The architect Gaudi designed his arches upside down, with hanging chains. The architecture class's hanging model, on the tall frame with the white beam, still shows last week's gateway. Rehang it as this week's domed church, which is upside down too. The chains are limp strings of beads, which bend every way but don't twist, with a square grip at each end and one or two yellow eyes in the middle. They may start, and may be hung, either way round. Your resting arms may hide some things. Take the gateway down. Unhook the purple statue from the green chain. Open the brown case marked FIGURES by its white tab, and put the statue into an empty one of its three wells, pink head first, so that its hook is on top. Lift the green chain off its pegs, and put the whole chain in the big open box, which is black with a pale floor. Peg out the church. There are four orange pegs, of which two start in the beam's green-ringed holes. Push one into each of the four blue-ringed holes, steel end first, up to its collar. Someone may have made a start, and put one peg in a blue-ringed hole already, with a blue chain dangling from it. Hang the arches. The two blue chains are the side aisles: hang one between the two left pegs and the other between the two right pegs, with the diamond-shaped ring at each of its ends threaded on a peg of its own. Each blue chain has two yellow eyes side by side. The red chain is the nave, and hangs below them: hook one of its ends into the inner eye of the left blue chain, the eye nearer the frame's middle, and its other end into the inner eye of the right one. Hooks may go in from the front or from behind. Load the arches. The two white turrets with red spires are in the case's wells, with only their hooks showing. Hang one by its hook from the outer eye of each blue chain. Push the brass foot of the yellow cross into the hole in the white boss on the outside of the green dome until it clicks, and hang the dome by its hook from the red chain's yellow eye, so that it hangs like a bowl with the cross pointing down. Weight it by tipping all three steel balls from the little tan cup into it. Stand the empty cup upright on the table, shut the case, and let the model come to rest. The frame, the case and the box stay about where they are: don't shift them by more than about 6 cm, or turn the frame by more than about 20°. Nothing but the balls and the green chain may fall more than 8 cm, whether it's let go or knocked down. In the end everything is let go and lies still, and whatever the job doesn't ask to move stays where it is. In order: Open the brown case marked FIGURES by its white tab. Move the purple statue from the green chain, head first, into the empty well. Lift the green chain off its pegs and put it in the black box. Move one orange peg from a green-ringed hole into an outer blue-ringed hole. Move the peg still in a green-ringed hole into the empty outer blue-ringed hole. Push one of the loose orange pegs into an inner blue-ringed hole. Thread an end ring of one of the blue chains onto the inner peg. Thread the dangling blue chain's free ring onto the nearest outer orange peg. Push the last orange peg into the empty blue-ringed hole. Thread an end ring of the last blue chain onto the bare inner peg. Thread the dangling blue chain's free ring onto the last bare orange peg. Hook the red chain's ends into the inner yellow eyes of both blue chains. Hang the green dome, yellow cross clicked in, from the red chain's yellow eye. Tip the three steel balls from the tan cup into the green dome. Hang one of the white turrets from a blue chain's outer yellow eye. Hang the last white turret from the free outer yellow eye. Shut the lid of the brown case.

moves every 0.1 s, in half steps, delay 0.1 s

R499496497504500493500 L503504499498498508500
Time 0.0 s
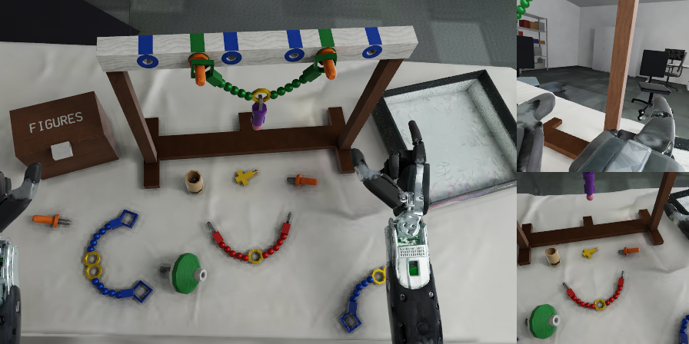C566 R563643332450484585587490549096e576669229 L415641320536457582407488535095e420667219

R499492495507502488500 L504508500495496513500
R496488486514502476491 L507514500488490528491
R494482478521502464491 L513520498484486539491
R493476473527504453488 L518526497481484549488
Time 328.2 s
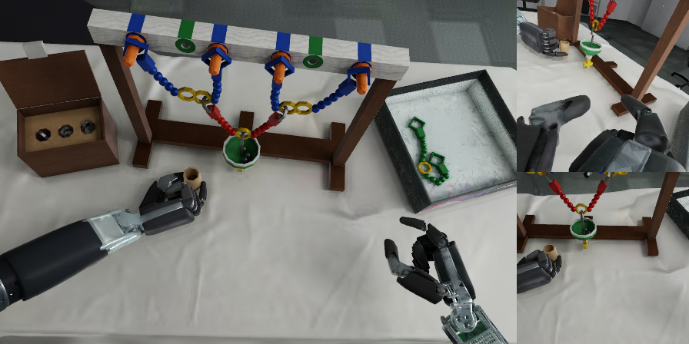C566 R567654294428521566561475575035e611636199 L482683327546525585588501452029e414639260

L503486495522500513490
L505480491532500521490
L507478488534500522490
L506478490534500522490
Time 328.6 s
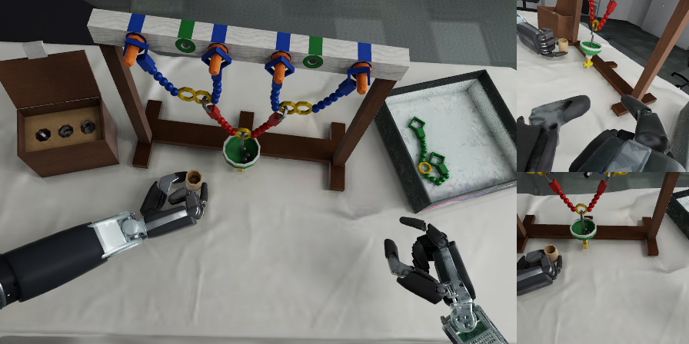C566 R567654294428521566561475575035e611636199 L483680326544512589586523455029e414636261

L505482491527500518490
L504484493522500513490e504468521
L503490495516500509490e508464523
L502492497509502508490
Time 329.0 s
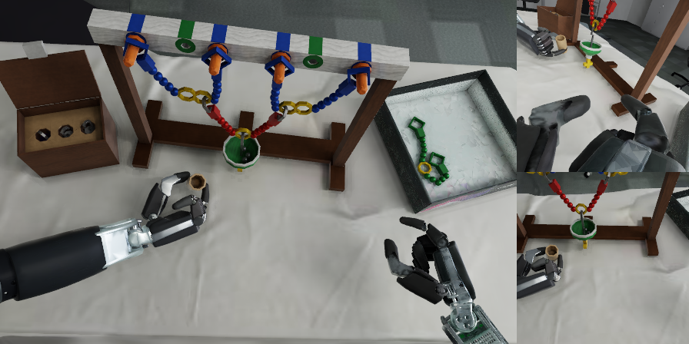C566 R567654294428521566561475575035e611636199 L484677324542503591583538460029e414633263

L501496498
hold
hold
hold
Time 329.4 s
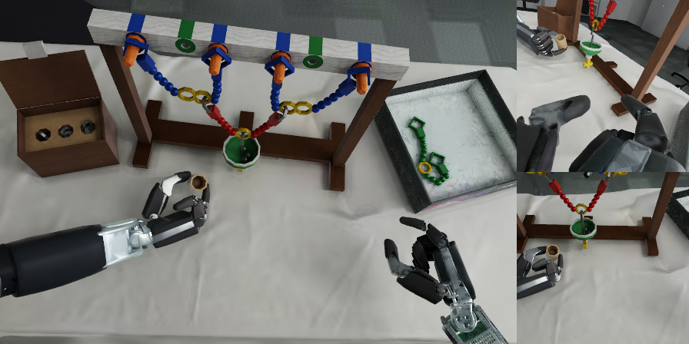C566 R567654294428521566561475575035e611636199 L485677324543501590582541460029e414631264

L497502501496500495490
L496506502489500491490
L493514508478500487490
L494516510472500481490e506494506
L495516509470500480490e506498506
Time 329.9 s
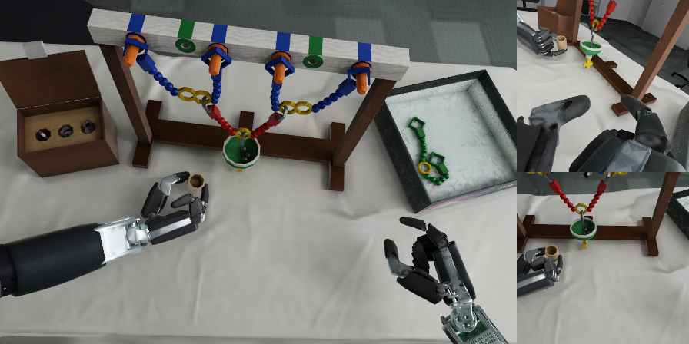C566 R567654294428521566561475575035e611636199 L484679325543509590585529456029e414632264

L498516508471502483490
L495516509472500481490
L495516509473498482490
L497514505484498488490
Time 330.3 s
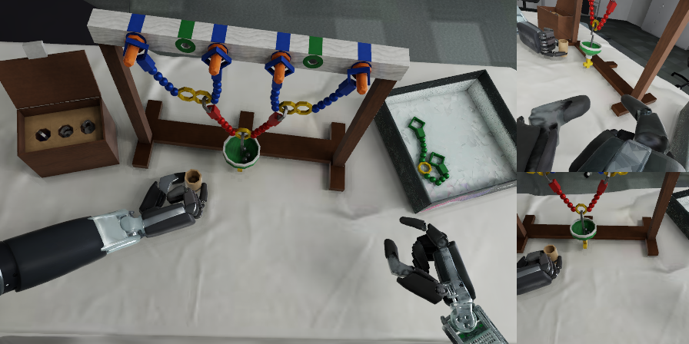C566 R567654294428521566561475575035e611636199 L483682327546523586587507452029e415632264

L499514502492500493490
L500514500
L499514502
L502508501500500500514
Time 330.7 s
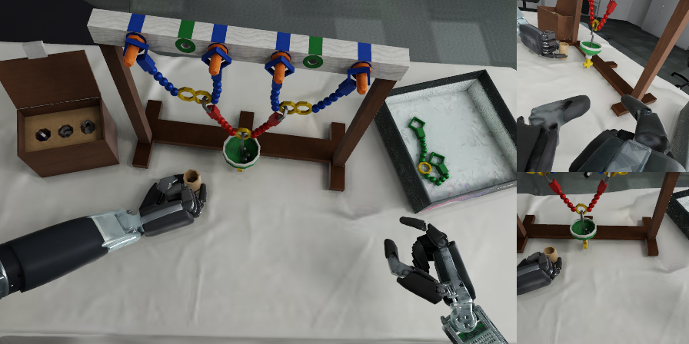C566 R567654294428521566561475575035e611636199 L482685327547526585588500452029e416634264

L502502501500500500505
hold
hold
hold
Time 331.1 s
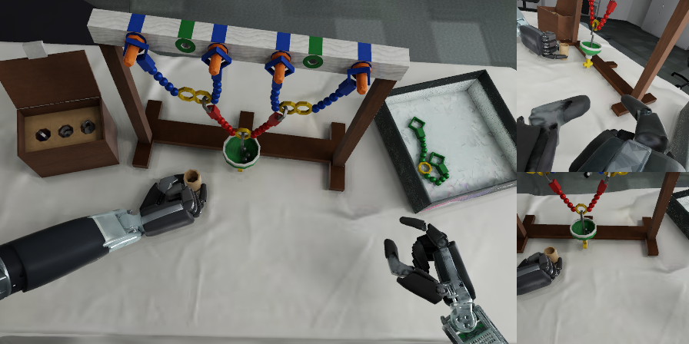C566 R567654294428521566561475575035e611636199 L482686327547525585588500452030e416635264

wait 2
L501502498500500500520
L499502497500500500520
L498500499500500500510
L500500500500500500505
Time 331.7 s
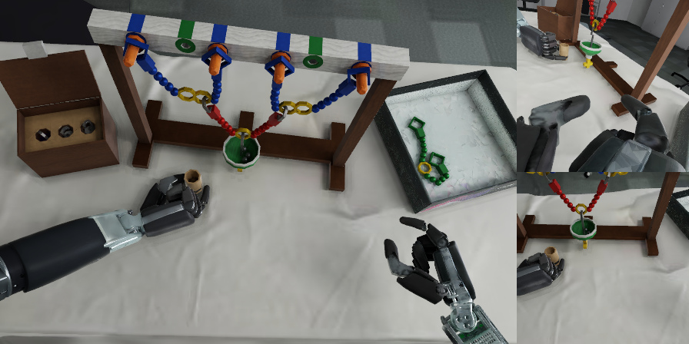C566 R567654294428521566561475575035e611636199 L482686327547526585588500452040e416635264

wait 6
L494494490
L488490481
L477480468
L474472457
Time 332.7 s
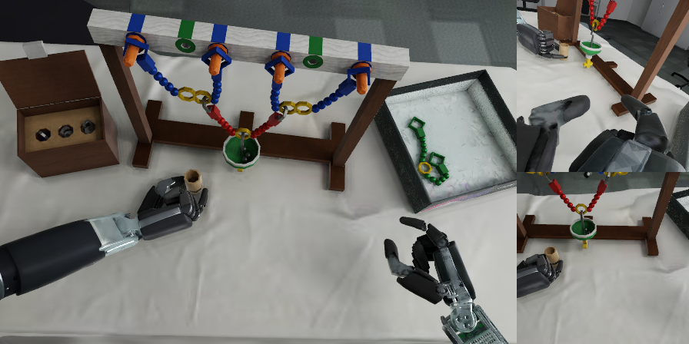C566 R567654294428521566561475575035e611636199 L481684324547525585587500452041e413633262

L461458459495496501500
L448444465490492501500
L425442505475478504496
L408446539460466505500
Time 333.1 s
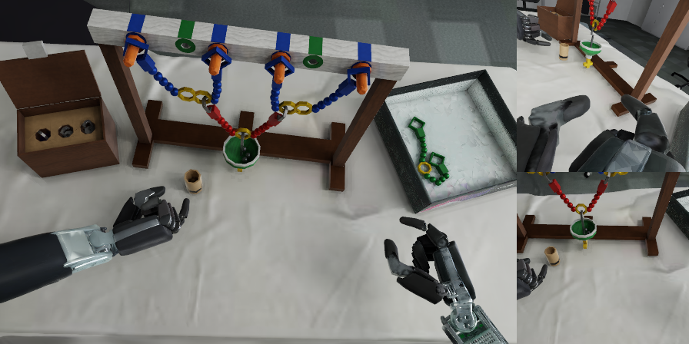C566 R567654294428521566561475575035e611636199 L472676317542533585590497457041e403624257

L403442552459464506493
L403444552459466506494
L403444555459464506492
L401444556459464506494
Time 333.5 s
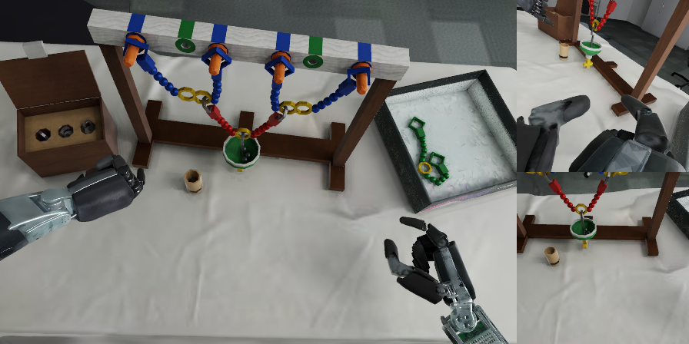C566 R567654294428521566561475575035e611636199 L452666327518563576598492484036e398613254

L402442557462464506493
L402444557461464507495
L415456550465468505494
L433466544470472504500
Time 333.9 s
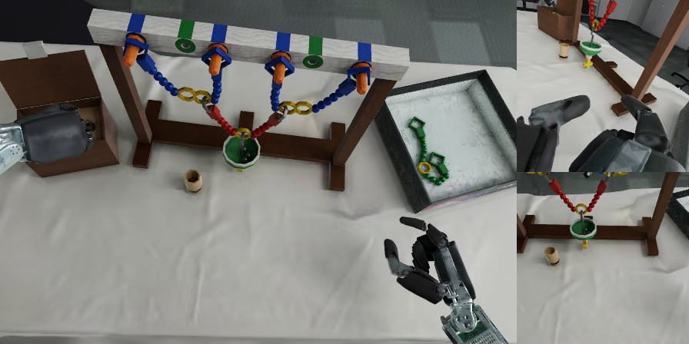C566 R567654294428521566561475575035e611636199 L431656337497584554599497512025e399608255

L461500528485484503500
L487524518
L496532507
L498522503
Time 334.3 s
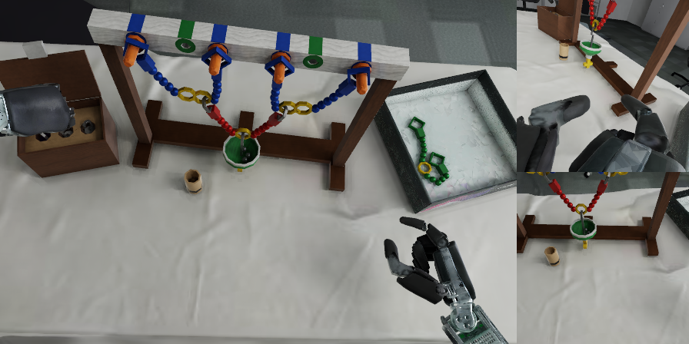C566 R567654294428521566561475575035e611636199 L424657343491589545598499522022e403609260

L499510502
hold
hold
hold
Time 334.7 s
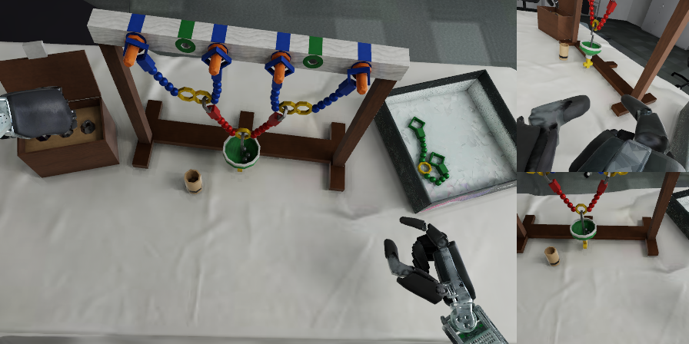C566 R567654294428521566561475575035e611636199 L424659343491589544598499522022e403610260

L499514502
L498526503
L497534505
L497534505
L498528503
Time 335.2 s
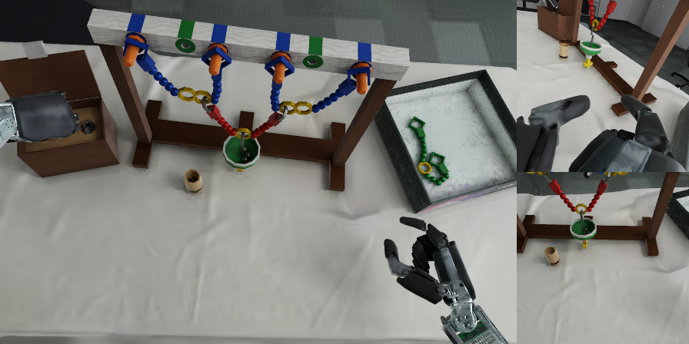C566 R567654294428521566561475575035e611636199 L423664344491589545598499522022e405612262

L498522503
L499514502500500500490
L500512500500500500490
L502506501
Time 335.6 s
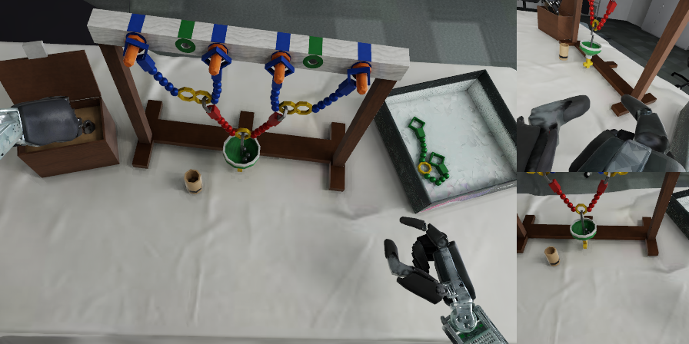C566 R567654294428521566561475575035e611636199 L423668344491589545598499522012e406614263

hold
L501504498
L501504498
L501504498
L501504498499502502494
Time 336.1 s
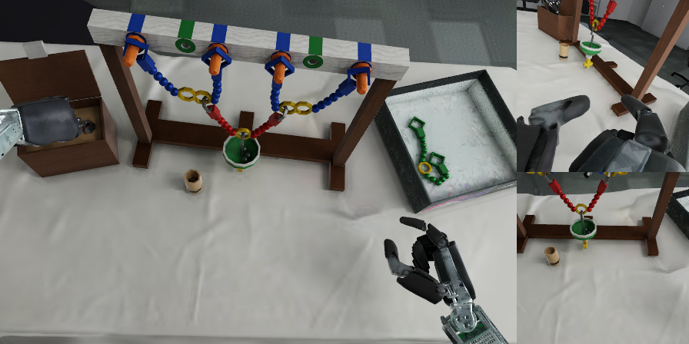C566 R567654294428521566561475575035e611636199 L423668345491589545598499522009e406614263

L501504498499502502494
hold
hold
hold
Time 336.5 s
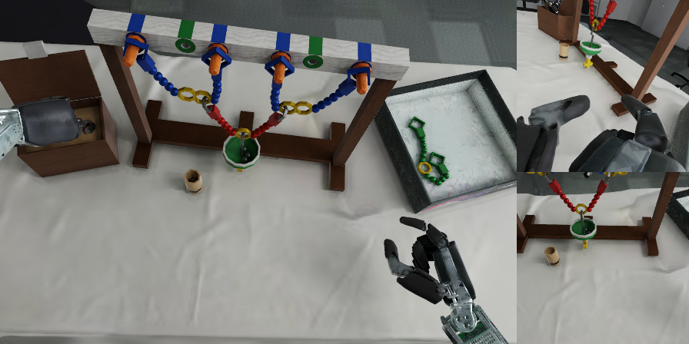C566 R567654294428521566561475575035e611636199 L423668345491589545598500521006e406614263

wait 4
L500492500
L500480500
L500464500
L499454502
L499440502
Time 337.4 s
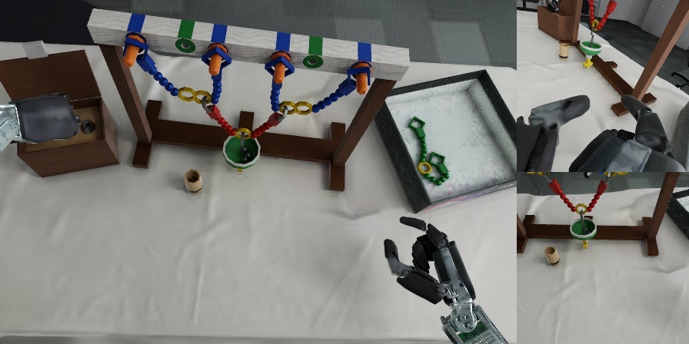C566 R567654294428521566561475575035e611636199 L423663344490589544598500521006e405611262

L499428502
L499422497
L502422492
L505434480
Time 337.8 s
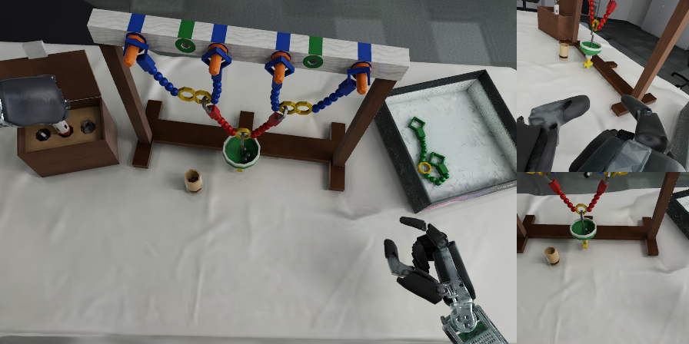C566 R567654294428521566561475575035e611636199 L423651344490589544598501521006e403607260

L507448472
L504466477
L502476485
L500486493e497482494
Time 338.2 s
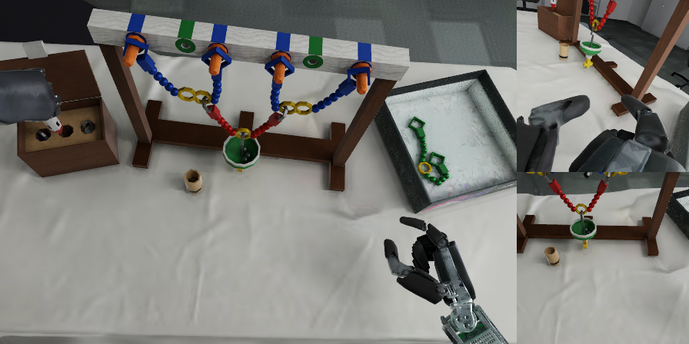C566 R567654294428521566561475575035e611636199 L424642339490589544598500521006e400602256

L498492499e501484498
L499494502
L499496502
L497496501
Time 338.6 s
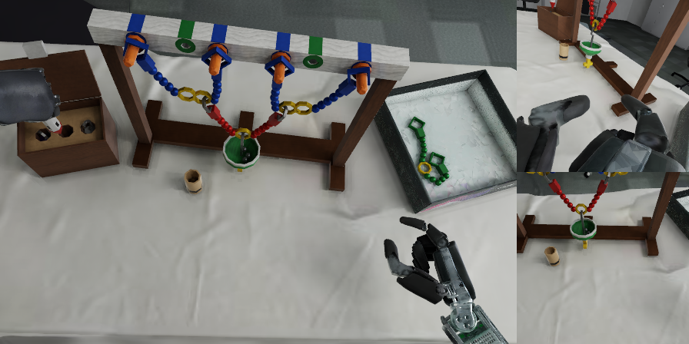C566 R567654294428521566561475575035e611636199 L425641338491589544598500521006e399600255

L498496499
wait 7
L511498497503502495500
L522496494507506492500
L547490483512514486500
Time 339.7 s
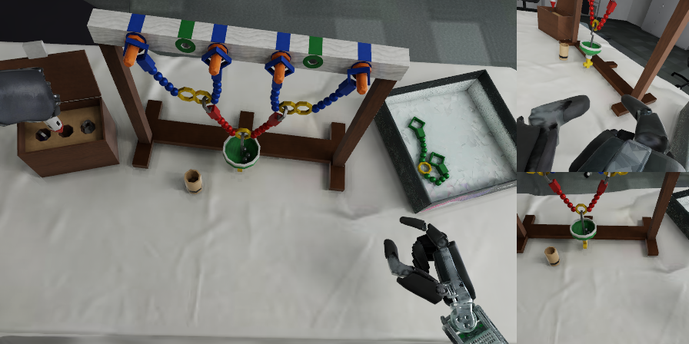C566 R567654294428521566561475575035e611636199 L426640338493588546598498520006e399600255

L569486477519520479500
L591484470523526476500
L603482465525528477500
L611482465517514498500
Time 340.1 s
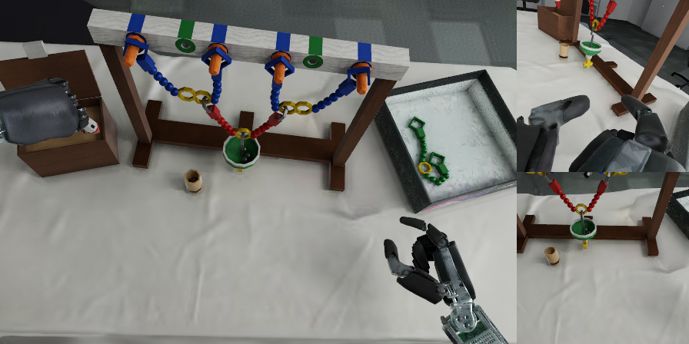C566 R567654294428521566561475575035e611636199 L442637333514580559598481503006e397600253

L610486466510500519500
L623482467508500526500
L622482469508500526500
L623484472506502522500
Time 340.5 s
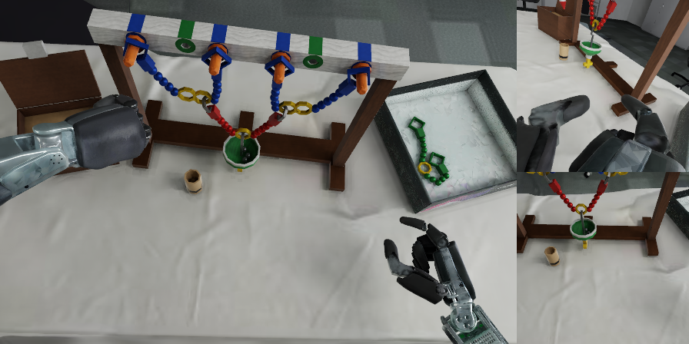C566 R567654294428521566561475575035e611636199 L465634327503576565600494502006e403600258

L622488473507502520500
L624490477504506509500e580512558
L625490480499510497500e582514550
L621490487499508495500
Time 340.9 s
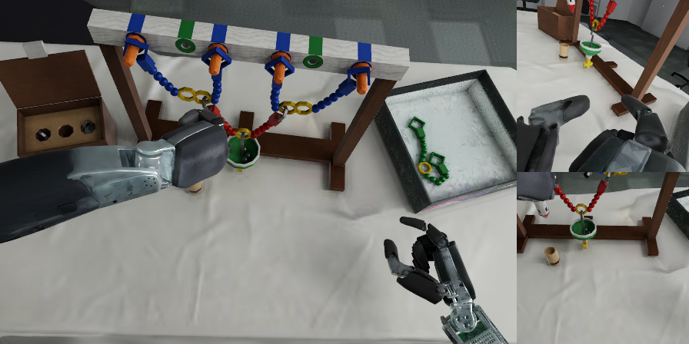C566 R567654294428521566561475575035e611636199 L490631322496574568600505500006e418601270

L622492490500510496500
L617494489500510496500
L610492490500508496500
L588494500500506496500
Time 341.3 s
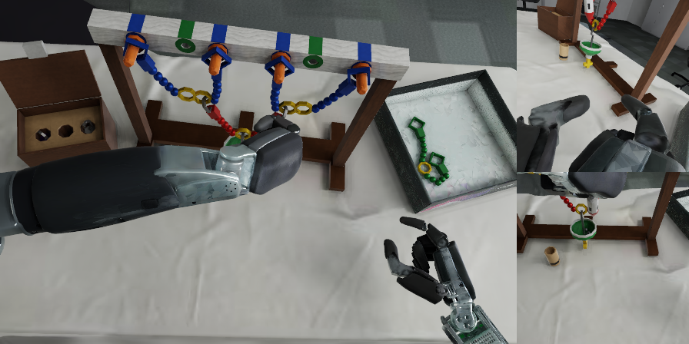C566 R567654294428521566561475575035e611636199 L514630319503574567600502494006e436602277

L566496510e561484506
L538498527e541482501
L516498540
L505500535
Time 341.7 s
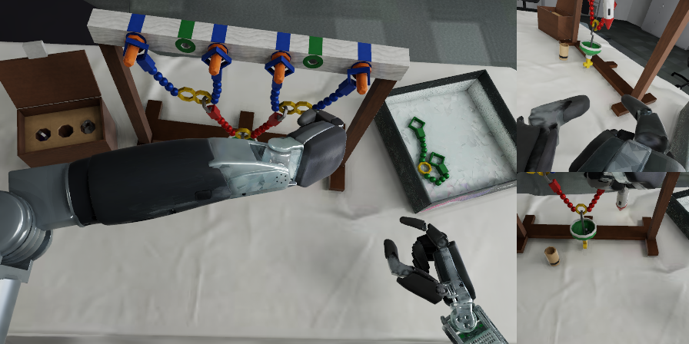C566 R567654294428521566561475575035e611636199 L526629323506574567600500492006e448600279

L504500521
L502502508
hold
hold
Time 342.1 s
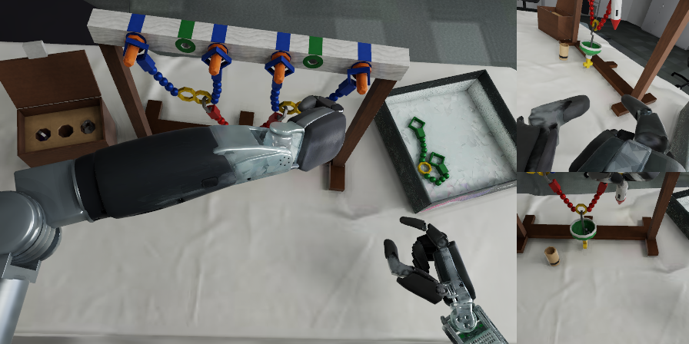C566 R567654294428521566561475575035e611636199 L526629327505574567600500492006e450600279

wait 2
L502502508
L504502516
L502500520
L501498522
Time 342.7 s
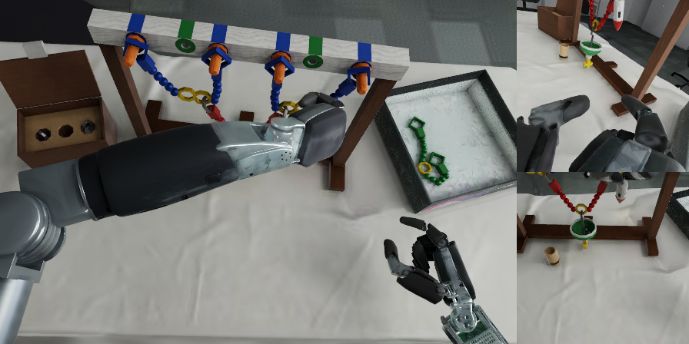C566 R567654294428521566561475575036e611636199 L527629329506574567600500492005e451600279

L503500523
L504500521
L502508513
L499514506
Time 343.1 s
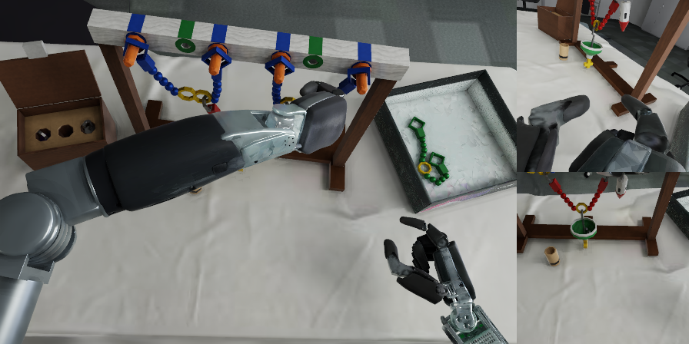C566 R567654294428521566561475575036e611636199 L527629333505574567600500492005e453601279

L499516502
L500514500
L500510500
L498510499
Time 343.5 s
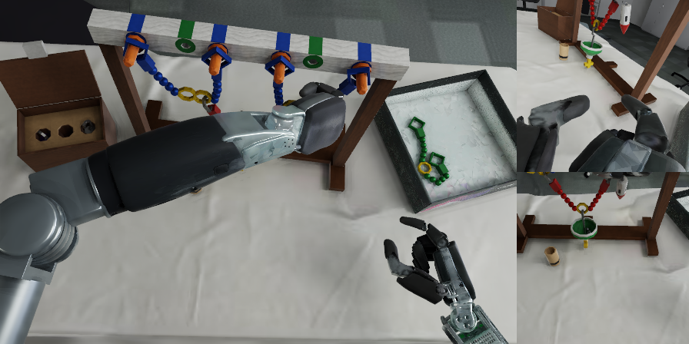C566 R567654294428521566561475575036e611636199 L527631334506573568600499492005e454601279

L497510501
L497508501
L497508501
L497508501
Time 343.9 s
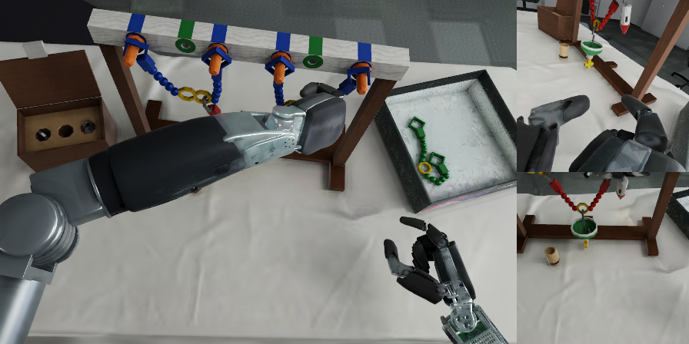C566 R567654294428521566561475575036e611636199 L527631334506573568600499492005e454601279

L498508499
L497508498
L497508498
L496508500
L496508500
L497508501
L497500501
L496492500
L497496505
L498500511
L500506507
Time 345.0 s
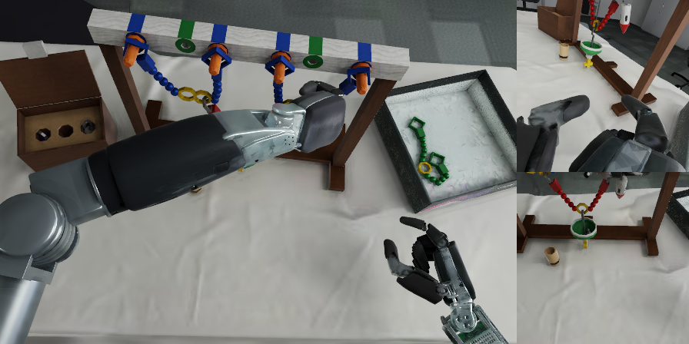C566 R567654294428521566561475575036e611636199 L527630335506574567600500492005e454601279

L500512500
L498510499
L498508499
L498508499
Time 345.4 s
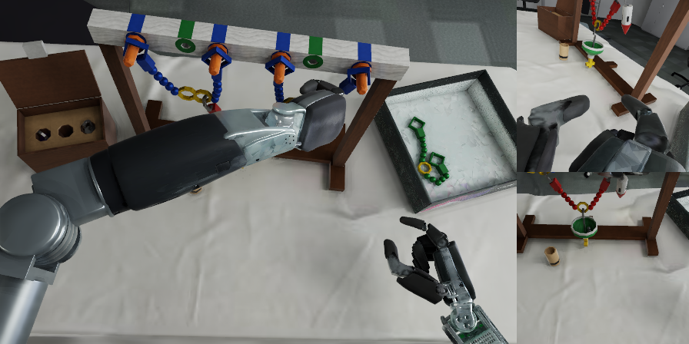C566 R567654294428521566561475575036e611636199 L527631335506573568600499492005e454601279

L498508499
L498508499
L498508499
L498508499
L498508499
L498504496
L497500494
L496500495497500501514
L496500500498500499512
L497502501500500500507
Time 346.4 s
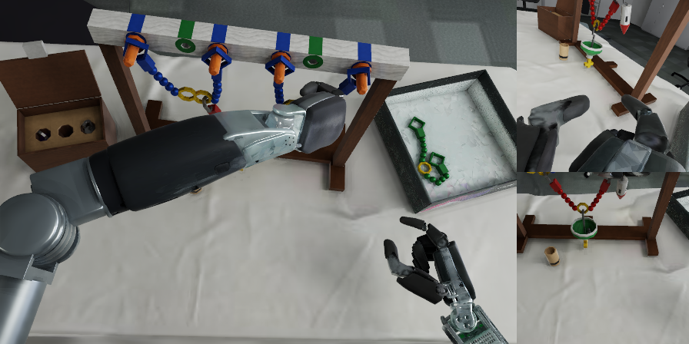C566 R567654294428521566561475575036e611636199 L527631334506574567600500492006e454601279

hold
hold
hold
L500500500500500500514
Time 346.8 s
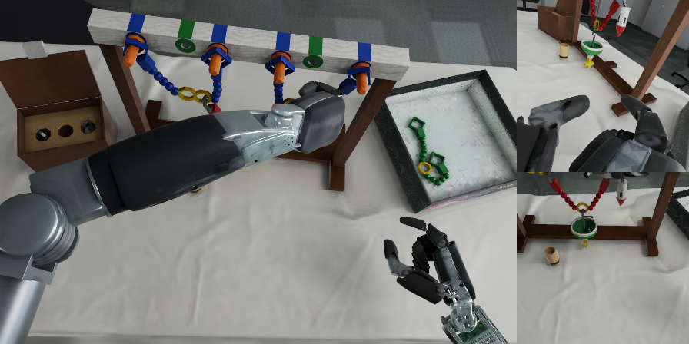C566 R567654294428521566561475575036e611636199 L527631334506574567600500492007e454601279

L500500500500500500514
L500500500500500500508
hold
hold
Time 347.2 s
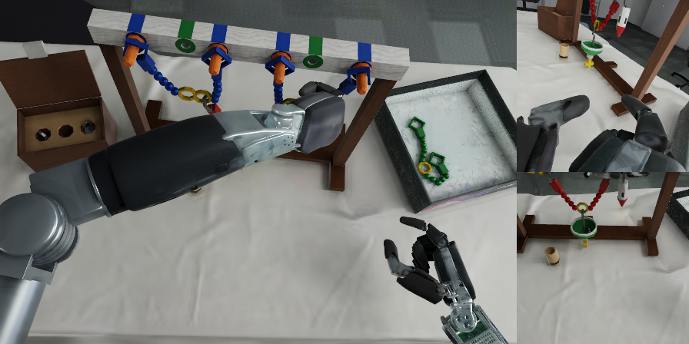C566 R567654294428521566561475575036e611636199 L527631334506574567600500492017e454601279

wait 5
L499496490
L498492480
L497488473
L497486468
L497484461
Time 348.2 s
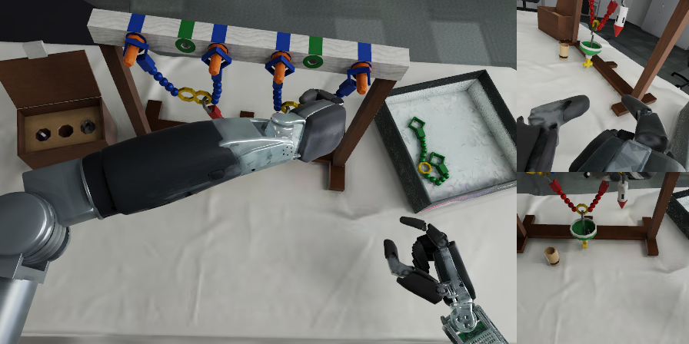C566 R567654294428521566561475575036e611636199 L527630329505574567600500492017e451600279

L496484456
L480488458499500497500
L466494462498498496500
L428510488494496494500
